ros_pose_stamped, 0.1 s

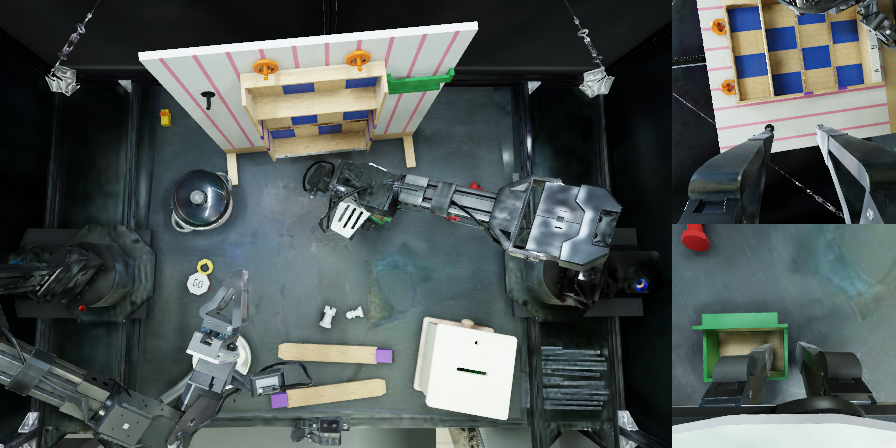R 120 -88 29, -18 -28 -94, -85 53 0, 22. L 0 128 280, 92 -37 -13, -11 7 -99, 30. Camera 15 -2 855, 11 -1 -99, 0 -100 1
right_pose: {position: {x: 0.1199, y: -0.0878, z: 0.0293}, orientation: {x: 0.480, y: -0.861, z: 0.082, w: 0.148}}
right_gripper: {position: 0.0215}
left_pose: {position: {x: -0.0004, y: 0.1275, z: 0.2798}, orientation: {x: -0.411, y: 0.627, z: -0.542, w: 0.379}}
left_gripper: {position: 0.0301}

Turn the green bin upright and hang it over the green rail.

right_pose: {position: {x: 0.1139, y: -0.0925, z: 0.0232}, orientation: {x: 0.485, y: -0.857, z: 0.086, w: 0.151}}
right_gripper: {position: 0.0217}
left_pose: {position: {x: -0.0005, y: 0.1275, z: 0.2799}, orientation: {x: -0.411, y: 0.627, z: -0.542, w: 0.379}}
left_gripper: {position: 0.0298}
